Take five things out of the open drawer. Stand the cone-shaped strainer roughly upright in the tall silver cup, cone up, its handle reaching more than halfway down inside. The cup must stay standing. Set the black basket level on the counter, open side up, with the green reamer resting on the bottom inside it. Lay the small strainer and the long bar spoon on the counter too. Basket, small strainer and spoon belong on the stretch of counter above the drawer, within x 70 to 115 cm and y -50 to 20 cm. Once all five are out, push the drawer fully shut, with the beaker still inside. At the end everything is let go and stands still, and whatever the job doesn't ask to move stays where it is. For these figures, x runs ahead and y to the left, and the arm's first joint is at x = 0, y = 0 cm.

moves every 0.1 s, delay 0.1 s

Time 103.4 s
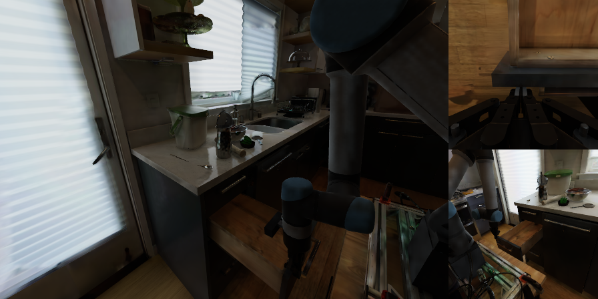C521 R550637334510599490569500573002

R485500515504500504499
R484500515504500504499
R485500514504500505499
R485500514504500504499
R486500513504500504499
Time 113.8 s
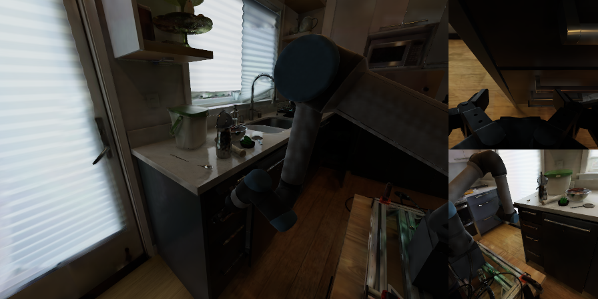C521 R492629390459582540569500572085

hold
hold
hold
hold
hold
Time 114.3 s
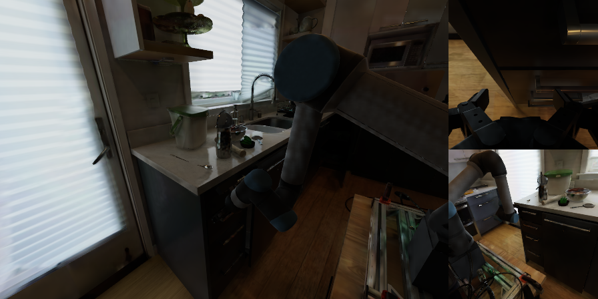C521 R492629390459582540569500572085

hold
hold
hold
hold
hold
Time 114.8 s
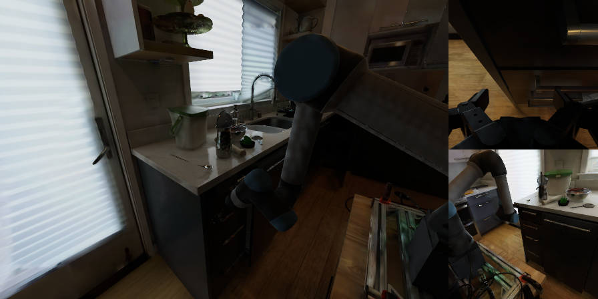C521 R492629390458582540569500572085

done
